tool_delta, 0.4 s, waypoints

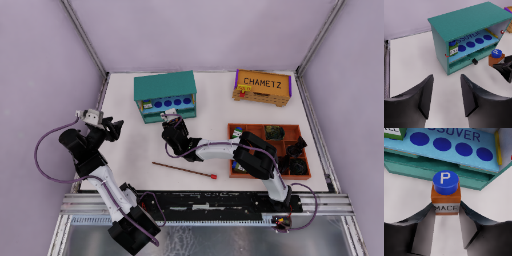R -95 839 491, -23 30 93, 95 -16 28, 38. L -316 696 429, 34 9 94, 94 0 -34, 45. Camera 954, -2 87 49, 100 2 0

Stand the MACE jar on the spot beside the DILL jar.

R560459517488529520462 L500500500500500500499
